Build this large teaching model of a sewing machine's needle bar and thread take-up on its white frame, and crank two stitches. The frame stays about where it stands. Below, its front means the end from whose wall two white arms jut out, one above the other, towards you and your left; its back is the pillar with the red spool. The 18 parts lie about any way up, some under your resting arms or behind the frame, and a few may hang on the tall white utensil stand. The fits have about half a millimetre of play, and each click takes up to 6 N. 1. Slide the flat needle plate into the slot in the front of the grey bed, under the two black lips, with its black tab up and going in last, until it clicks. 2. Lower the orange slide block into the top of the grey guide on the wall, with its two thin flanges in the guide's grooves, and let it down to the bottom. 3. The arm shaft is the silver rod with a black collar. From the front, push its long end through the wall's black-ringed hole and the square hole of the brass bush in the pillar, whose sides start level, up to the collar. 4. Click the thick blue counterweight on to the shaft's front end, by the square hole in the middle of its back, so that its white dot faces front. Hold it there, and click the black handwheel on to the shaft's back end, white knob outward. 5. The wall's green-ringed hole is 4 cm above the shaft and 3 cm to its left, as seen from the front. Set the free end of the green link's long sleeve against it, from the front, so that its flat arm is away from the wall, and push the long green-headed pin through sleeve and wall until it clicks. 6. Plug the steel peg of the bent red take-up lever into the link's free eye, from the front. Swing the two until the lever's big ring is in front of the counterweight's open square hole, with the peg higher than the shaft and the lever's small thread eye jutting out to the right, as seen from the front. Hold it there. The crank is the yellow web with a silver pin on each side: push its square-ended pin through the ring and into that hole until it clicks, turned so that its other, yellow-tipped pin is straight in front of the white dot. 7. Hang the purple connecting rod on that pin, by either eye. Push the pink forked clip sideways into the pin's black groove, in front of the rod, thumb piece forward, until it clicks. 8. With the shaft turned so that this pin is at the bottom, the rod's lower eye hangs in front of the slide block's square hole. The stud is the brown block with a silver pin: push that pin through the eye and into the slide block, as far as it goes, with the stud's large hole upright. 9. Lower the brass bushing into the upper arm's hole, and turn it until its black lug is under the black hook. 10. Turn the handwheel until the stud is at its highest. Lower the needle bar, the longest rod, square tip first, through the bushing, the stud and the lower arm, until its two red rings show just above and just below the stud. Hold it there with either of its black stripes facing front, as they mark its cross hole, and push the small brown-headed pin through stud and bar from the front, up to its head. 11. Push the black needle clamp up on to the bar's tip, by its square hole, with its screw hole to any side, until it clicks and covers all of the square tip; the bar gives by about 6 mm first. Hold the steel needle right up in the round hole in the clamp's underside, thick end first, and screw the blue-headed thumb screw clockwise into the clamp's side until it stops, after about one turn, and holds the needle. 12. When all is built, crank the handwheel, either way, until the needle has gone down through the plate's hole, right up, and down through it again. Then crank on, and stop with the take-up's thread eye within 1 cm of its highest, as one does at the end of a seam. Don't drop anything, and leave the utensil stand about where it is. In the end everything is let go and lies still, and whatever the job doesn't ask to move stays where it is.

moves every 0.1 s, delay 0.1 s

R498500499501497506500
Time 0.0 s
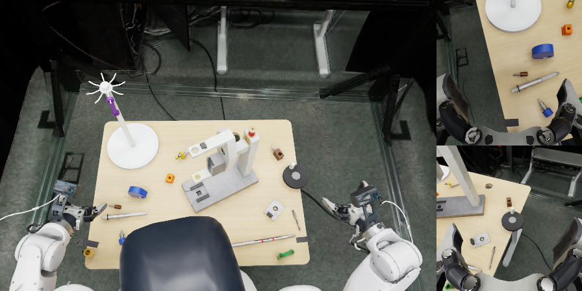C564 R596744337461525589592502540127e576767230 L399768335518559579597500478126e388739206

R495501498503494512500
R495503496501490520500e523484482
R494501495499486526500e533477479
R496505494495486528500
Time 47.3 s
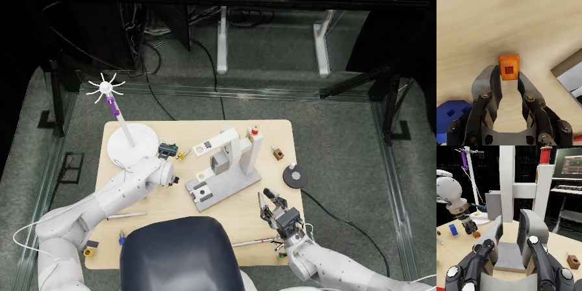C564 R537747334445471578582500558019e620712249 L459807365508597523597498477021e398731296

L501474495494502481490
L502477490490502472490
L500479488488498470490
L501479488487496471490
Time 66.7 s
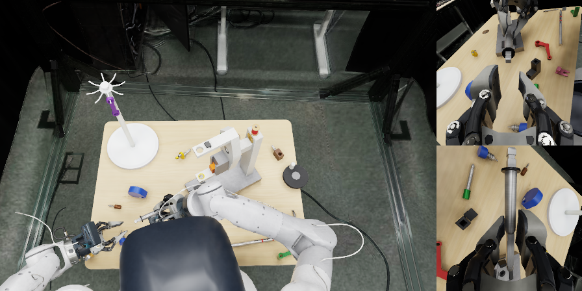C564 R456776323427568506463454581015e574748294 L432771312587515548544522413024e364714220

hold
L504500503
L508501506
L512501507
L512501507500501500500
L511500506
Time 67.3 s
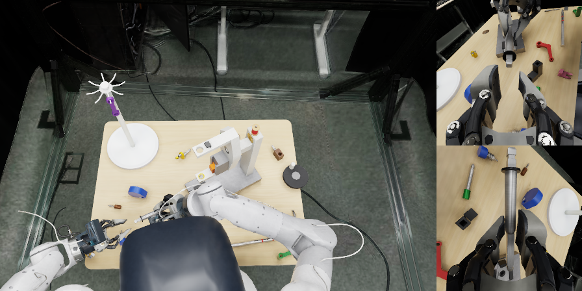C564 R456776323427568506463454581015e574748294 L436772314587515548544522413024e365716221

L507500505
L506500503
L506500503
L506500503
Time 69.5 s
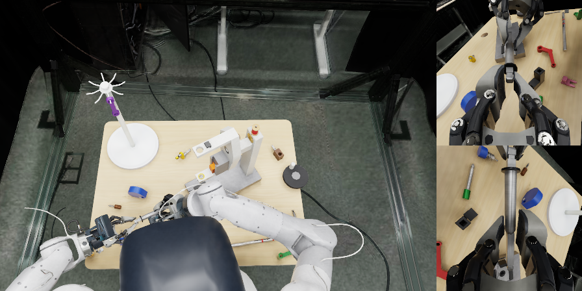C564 R456776323427568506463454580019e574748294 L441772317587515547544522413010e366721223

hold
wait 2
R508493500
R515486499
R518482501
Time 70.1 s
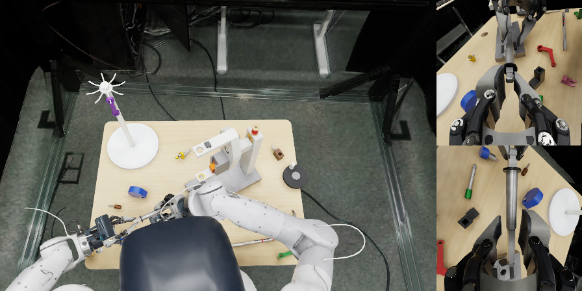C564 R458773323427568505463454581023e577747294 L441772317587515547544522413010e366721223

R518482500e520481505
R511489501e514484505
R505497501
hold
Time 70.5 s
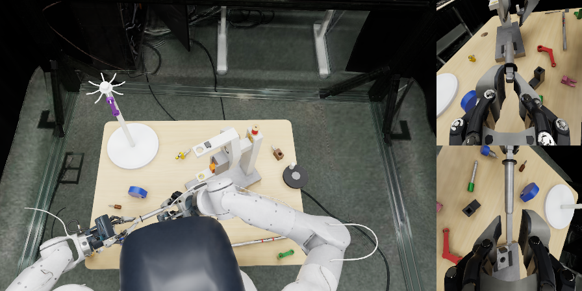C564 R463768323427568506463454580023e582743295 L441772317587515547544522413010e366721223

hold
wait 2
R507499501499502502500
R513497502499503504500
R527494505499508510500
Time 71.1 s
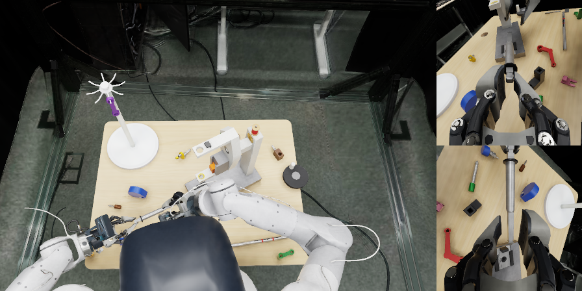C564 R465768323425566507466453581023e587742290 L441772317587515547544522413010e366721223

R537490507498512516500
R547491507497516520500
R550490507497518522500
R551492505496518523500
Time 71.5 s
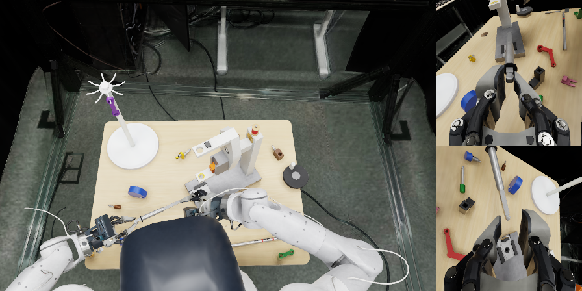C564 R479762326413546520493449586023e602739275 L441772317587515547544522413010e366721223

R549492505496517523500
R549494505496517522500
R548495505496518522500
R548495505496518522500
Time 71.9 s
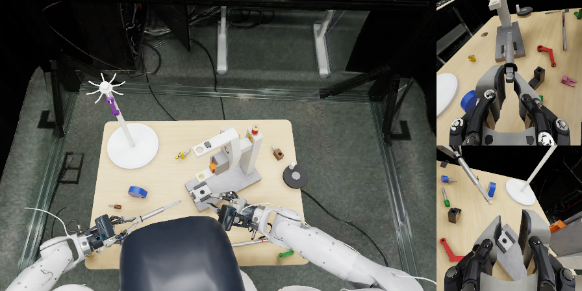C564 R498756330410514542533457584023e616726256 L441772317587515547544522413010e366721223

R548496505496517522500
R549497506495517522500
R550496506495518522500
R546496505496516520500
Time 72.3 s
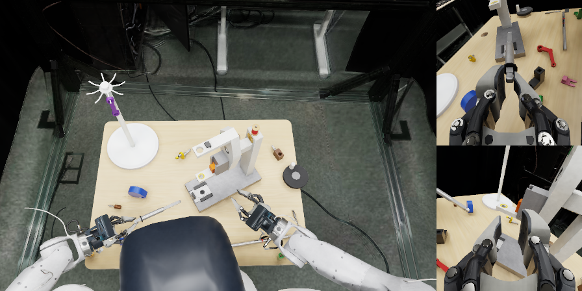C564 R518750333424486564565478573023e619717250 L441772317587515547544522413010e366721223

R541497504497513517500
R535497504497510513500
R531497504498508510500
R517499502499504505500
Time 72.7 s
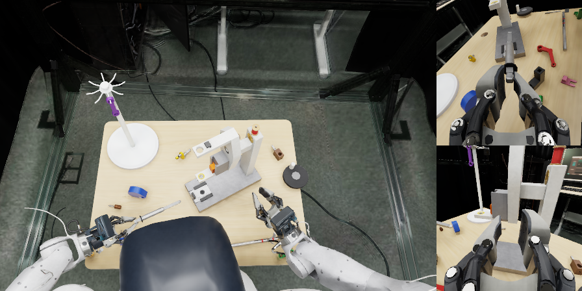C564 R536747335444471577581499559023e620713249 L441772317587515547544522413010e366721223

R505503500
R500502499
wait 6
L504495503503500502491
L508490506507501503491
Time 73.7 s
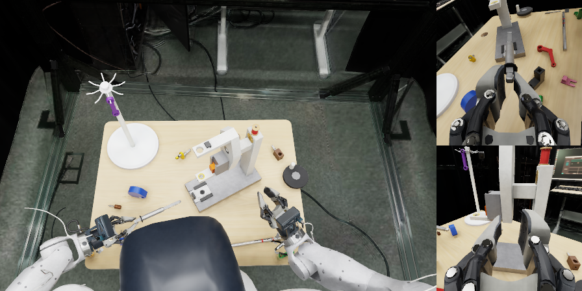C564 R537747335444471578581500558023e620712249 L441772317587515547543523413010e366721223

L515477513516502507491
L519468519524502511491
L521462520529502512491
L520462520529502512491
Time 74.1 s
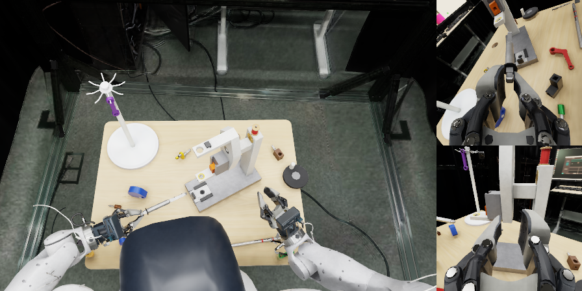C564 R537747335444471578581500558023e620712249 L448761323586513549535555424010e366723225

L520463519529502512491
L520464519529502512491
L522467519529502512491
L524467520529503512491
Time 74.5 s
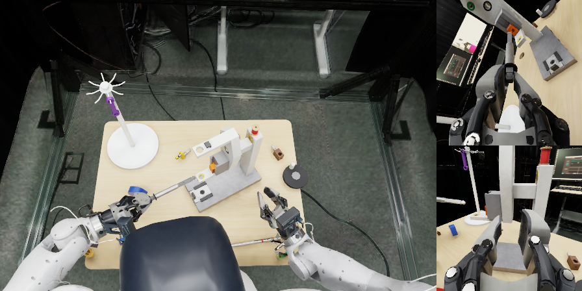C564 R537747335444471578581500558023e620712249 L455749329586508550522583449010e367727229

L528470521528503512491
L530472523528502511491
L531479521523502508491
L529486519517502506491
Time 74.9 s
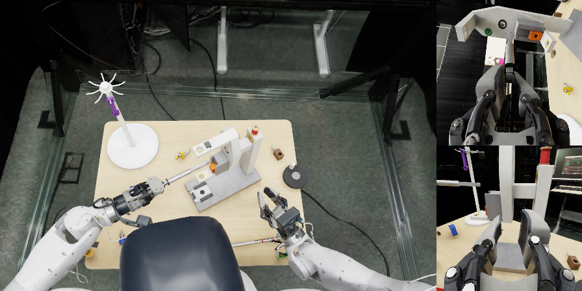C564 R537747335444471578581500558023e620712249 L468738338587502549503599489010e371735240

L525493516510501504491
L522496514505500502491
L512498508
L504498503
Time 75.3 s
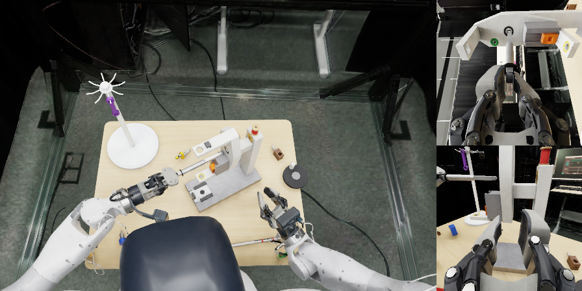C564 R537747335444471578581500558023e620712249 L476736343587501549499600499010e375741247

hold
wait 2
L502501502
L504501503501499499491
L506501504
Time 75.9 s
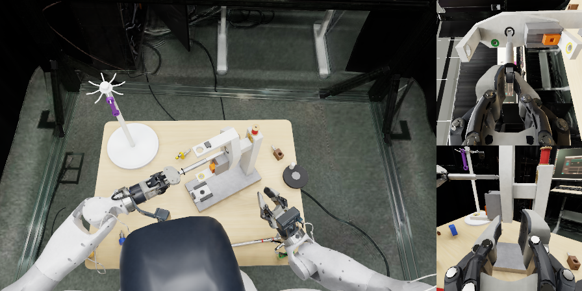C564 R537747335444471578581500558023e620712249 L477736344587501549500600500010e376742249

L506500504
L505499504
L504500503
L504500503
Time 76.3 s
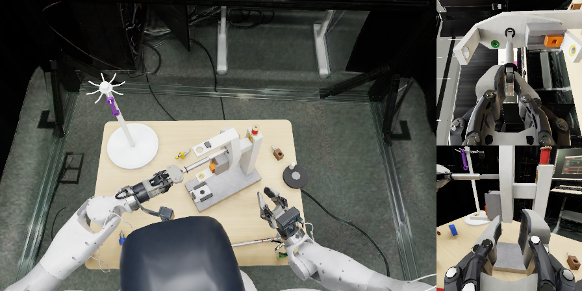C564 R537747335444471578581500558023e620712249 L479736345587500549500600500010e378743250

L505500503
L505500503
L503500502
hold
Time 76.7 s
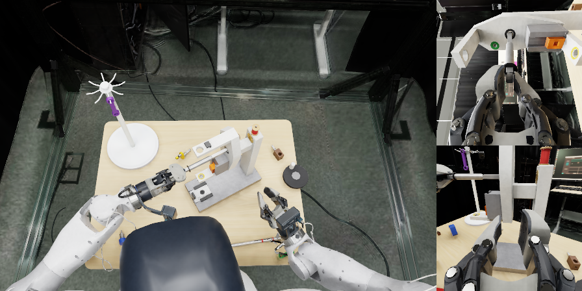C564 R537747335444471578581500558023e620712249 L481736346587500549500600500010e379744251

hold
hold
L503501502
L505500503
L512500507
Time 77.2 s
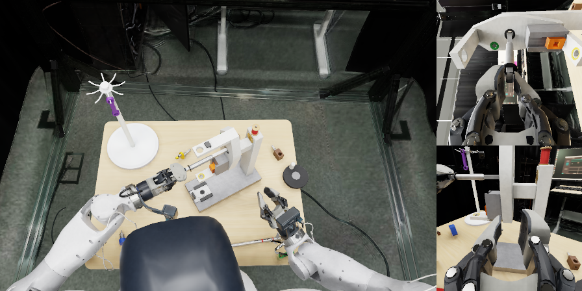C564 R537747335444471578581500558023e620712249 L482736346587500549500600500010e381745253

L518500511
L521499512
L520499512
L519499511
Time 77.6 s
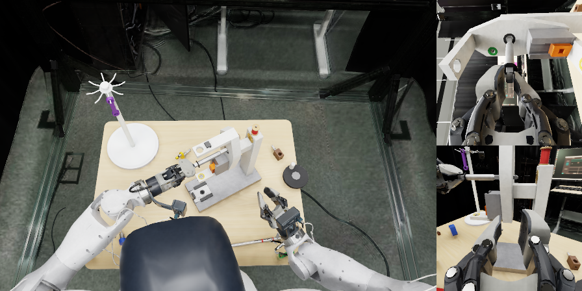C564 R537747335444471578581500558023e620712249 L489736350587500550500600500010e385748257

L517500509
L513500507
L510500506
L508500505
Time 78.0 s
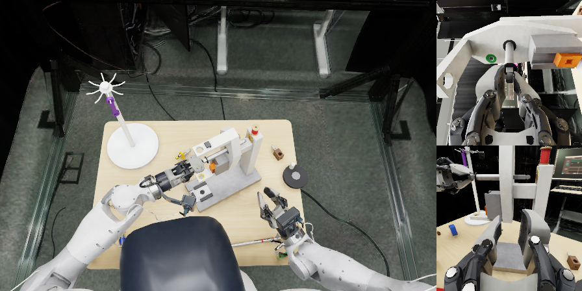C564 R537747335444471578581500558023e620712249 L495736353587500549500600500010e390750262

L507500504
L506500504
L505500503
L505500503
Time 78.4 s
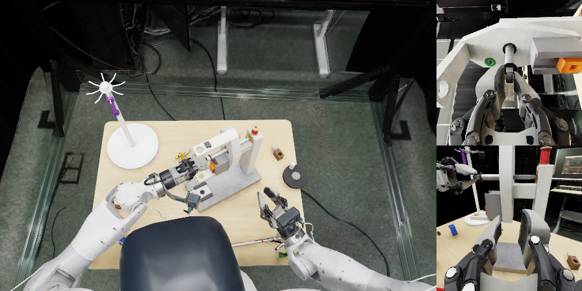C564 R537747335444471578581500558023e620712249 L497736355587500549500600500010e392751264

L505500503
L504500503
L502500502
hold
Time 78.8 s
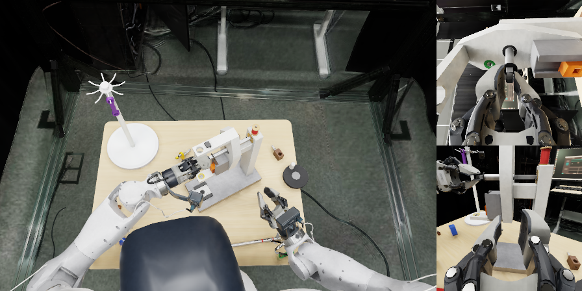C564 R537747335444471578581500558023e620712249 L499736356587500549500600500010e394751266

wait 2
L504500502
L508500505
L513500508
L515500509
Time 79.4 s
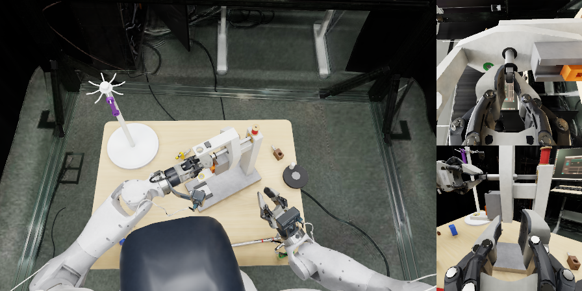C564 R537747335444471578581500558023e620712249 L501736357587500549500600500010e396752267

L513500508
L507500504
L506500503
L507500504
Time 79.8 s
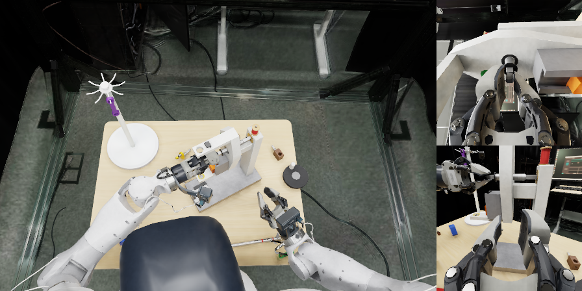C564 R537747335444471578581500558023e620712249 L506736360587500549500600500010e400752271

L507500504
L505500503
L505500503
L505500503
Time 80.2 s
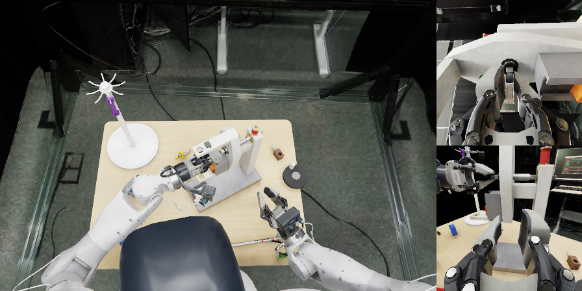C564 R537747335444471578581500558023e620712249 L508736361587500549500600500010e402752272

L505500503
L504500502
L502500501
hold
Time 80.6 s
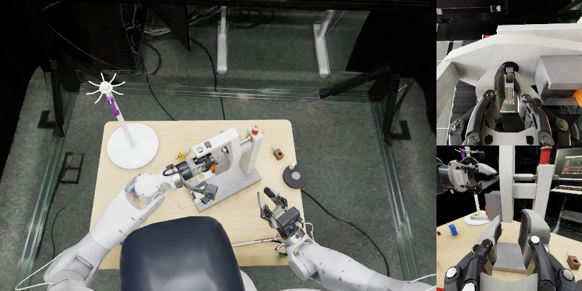C564 R537747335444471578581500558023e620712249 L510736362587500549500600500010e403752273

hold
hold
L501500501499500500514
L501500501499500500512
L501500500500500500509
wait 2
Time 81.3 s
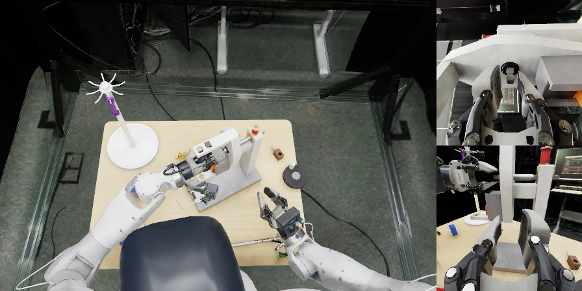C564 R537747335444471578581500558023e620713249 L510736362587500549500600500020e403752273

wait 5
R494503500499499499500 L495501497
R487505500 L490501494
R474507498498497497505 L483500491
R463509496496495494505 L478498488
R454510494495494493510 L472495489493498497500
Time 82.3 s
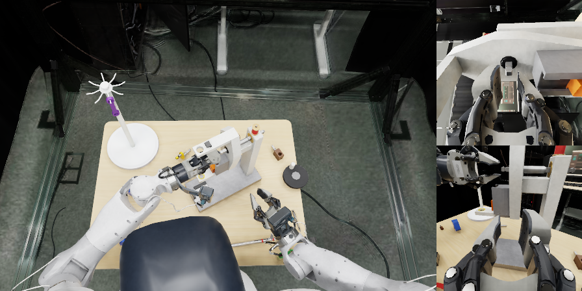C564 R530751334440477577579498561026e619717249 L505737359587500549500600500020e399752270

R449511493495494492507 L467491490486496495500
R447511492494493492511 L458485494480493491500
R447510493494492492508 L451482497476491488500
R447510494494492491506 L446484498475490486500
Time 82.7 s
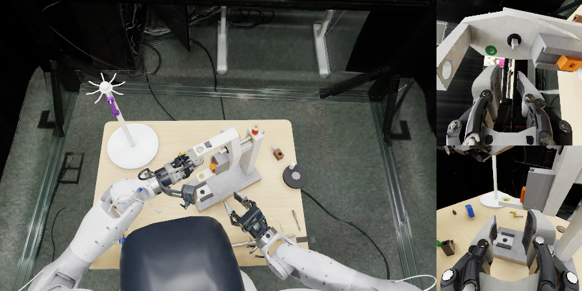C564 R507759331430495571571493570040e615730252 L489732356583506555512595471020e393753259

R446510495494492490500e479540508 L444486497475489485500
R446510497494491490500e474542511 L441492494476487484500
R447510500493491490500 L439494492477487483500e495500460
R448512504493491489500 L438501488479487482500e490494456
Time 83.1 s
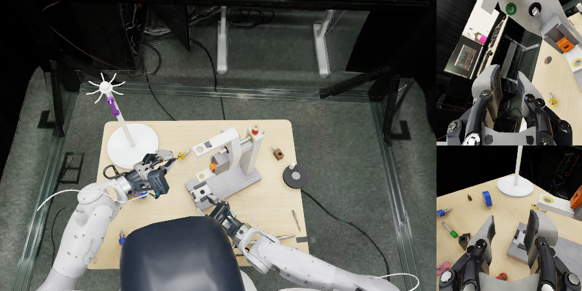C564 R488765330423513563562491578041e607743256 L469729355577509564535576446020e393754247

R447513505493490488500 L438506486481486483500
R449515510492489487500 L440511483483486483500
R450516514491489486500 L441512481485487483500e497487450
R453517520492489485500e444515543 L442516480486488483500e497482450
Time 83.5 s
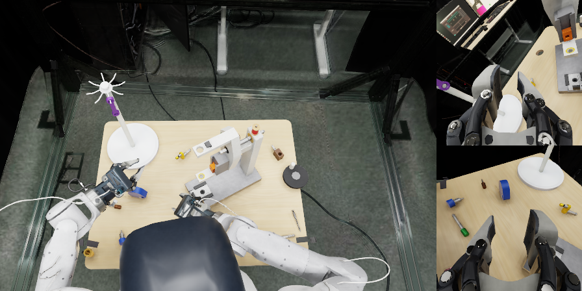C564 R465774332420539545546492589041e588755272 L443731348566509575565543438020e392751227

R454519523492488485500e440508543 L442519479487488485500
R459520528491490486500 L443519478489487485500
R464521531492491486500 L444519477491488485500
R471522528493491487500 L449518478493489486500e506481466
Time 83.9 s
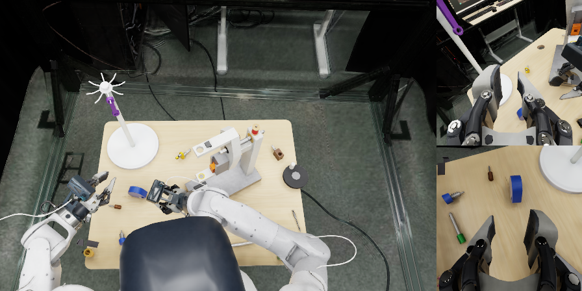C564 R448784341424560525529497596041e567756288 L421738340555508583581517444020e393745211

R477521525494493489500 L453517480494490488500e501480472
R481520519496496492500 L462514483495493491500
R482519512497497495500 L466510486496494492500
R490511505499498498500 L480505493498496496500
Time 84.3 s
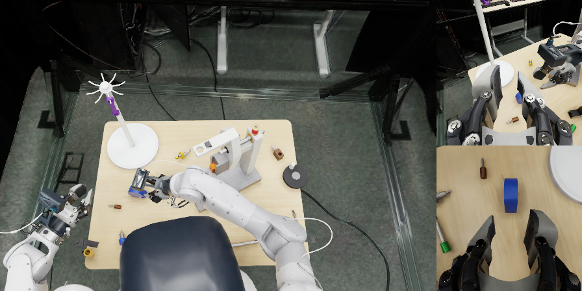C564 R441792347430570515521500598041e553751297 L407743334548506588588502452020e394740202

R497503503 L492502497e497495496
Le497496498
hold
hold
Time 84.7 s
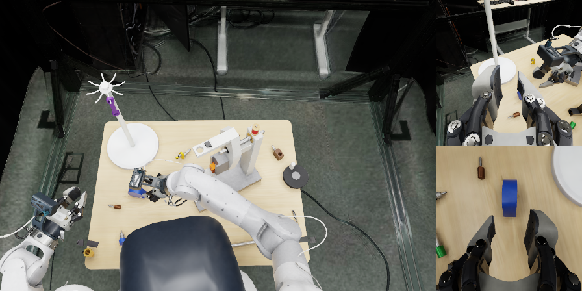C564 R439794348430570514520501598041e550750298 L403744333546506589589500454020e394738200

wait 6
R497503500
R494506500500501500500
R490510500499502499500
R488513500
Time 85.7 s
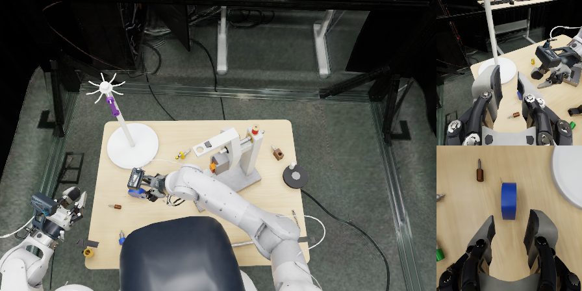C564 R437795349431571515521500598041e548750298 L403744333546506589589500454020e394738200

R491511500
R494510500
R494509500
R494508500
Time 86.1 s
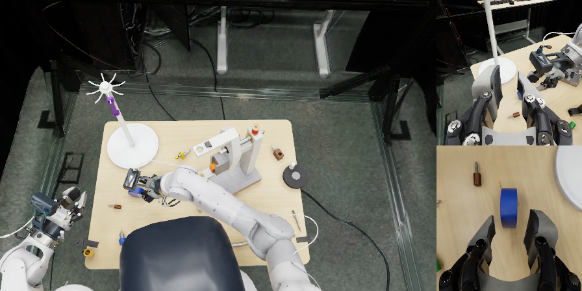C564 R433799350431571515522501598041e544750298 L403744333546506589589500454020e394738200

R497505500
R497504500
R496505500
R495505500
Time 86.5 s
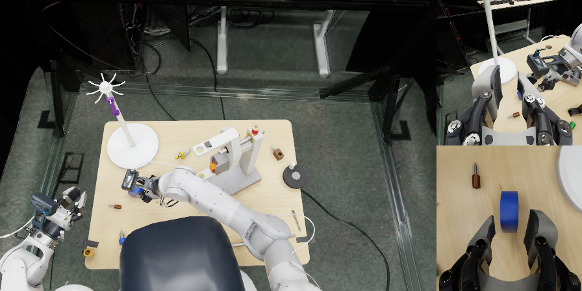C564 R432800350431571515522501598041e541750298 L403744333546506589589500454020e394738200

R496506501
R497504501
R499502501
hold
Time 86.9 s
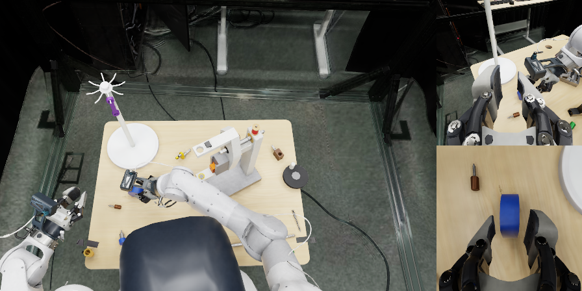C564 R430802350431571515522501598041e540750298 L403744333546506589589500454020e394738200

R500500500500500500460
R500500500500500500460
R500500500500500500472
R500500500500501500475
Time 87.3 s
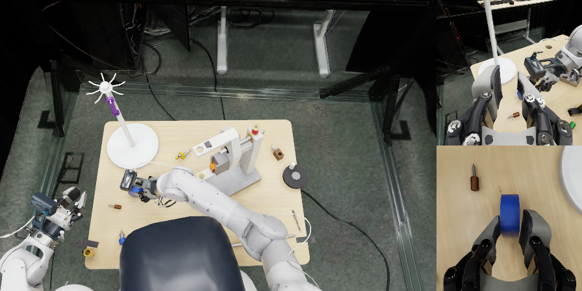C564 R430802350431571515522501598026e540750298 L403744333546506589589500454020e394738200

R500500500500501500475
R500500499500500500475
hold
hold
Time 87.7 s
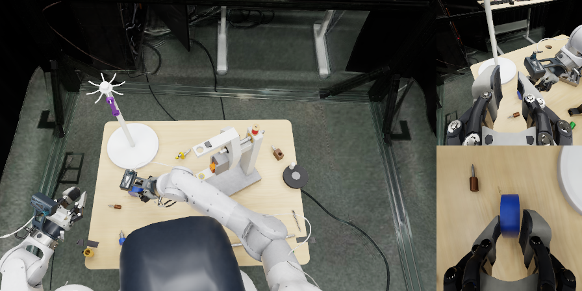C564 R430802350431571515522501597026e540750298 L403744333546506589589500454020e394738200

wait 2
R500496499 L506505499499501499500
R500491499 L511510498498501498500
R500481500499501501490 L524521494494503495514
R501474501 L533529491491504493514e499493494
R509472496496507503490 L540536484488506491531e498489491
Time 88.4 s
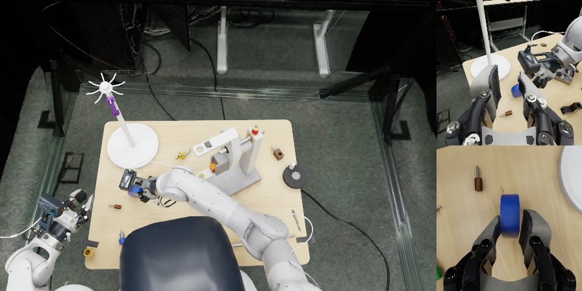C564 R431797349432571514523502597026e542750297 L411750331549509587587492452032e395738198

R516473489493512503490 L543539477487507490524
R527480478489516504490 L542538472486507490539
R532483470487518506490 L541536469486506490527
R535485465485521506490 L539533470487506490516
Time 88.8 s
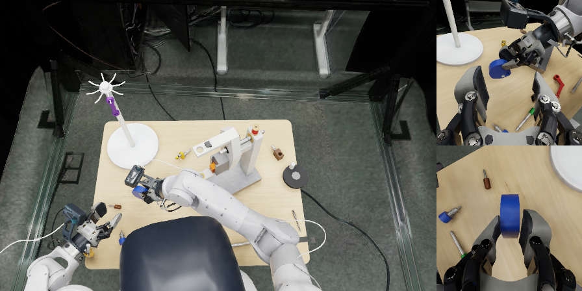C564 R439789344432571519541514590026e550754294 L425763322557517580581474448070e396734195

R532482462484522506490e525525463 L539531471488506490500e499490493
R525477465485520506490e516520468 L535525482490505493500e496497500
R520476470486518506490 L533522491492504494500
R515476478490514504490 L528514506495502496500
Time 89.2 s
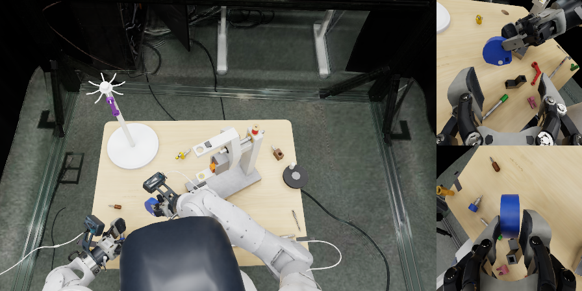C564 R452781329434571525565538566026e560763282 L441775313566522572573456447079e396733194

R512478481492512503490 L524510515497501497500
R506486490496506502490 L514503512
R502494496 L506501505
hold
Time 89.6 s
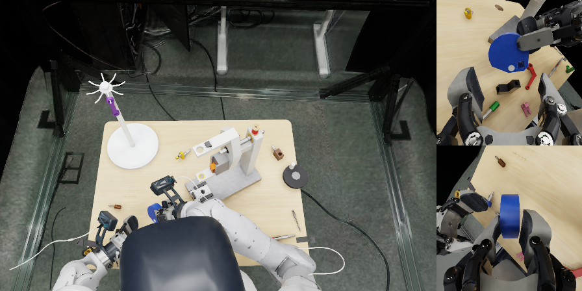C564 R455775324435571527570544556026e561764278 L447778316567522571571453448079e397737197

hold
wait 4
L503501504
L506502508501500501500
L509502510
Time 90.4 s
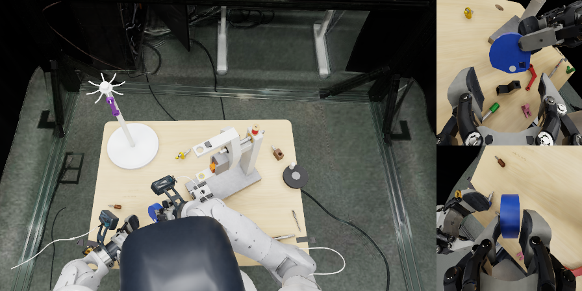C564 R455775325435571527570544556026e561764278 L448778318567522571571453448079e398739198

L509502510
L508502509
L506501506
L505501505
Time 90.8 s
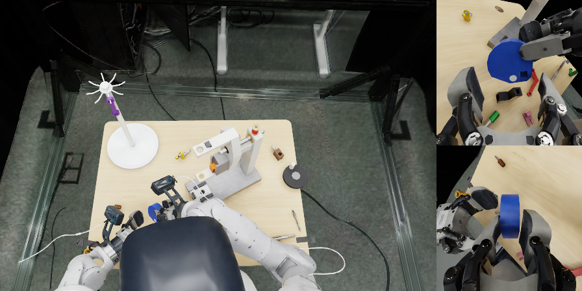C564 R455775324435571527570544556026e561764278 L451779321567522571571453448079e399742201

L504502505
L504502505
L504502504
L504501504
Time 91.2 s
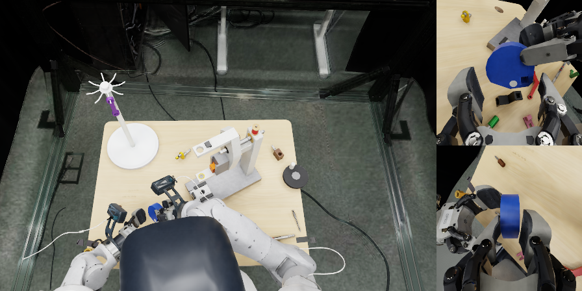C564 R455775324435571527570544556026e561764278 L452780323567522571571453448079e399744202

L503501504
L502501502
hold
L500500500501501500460
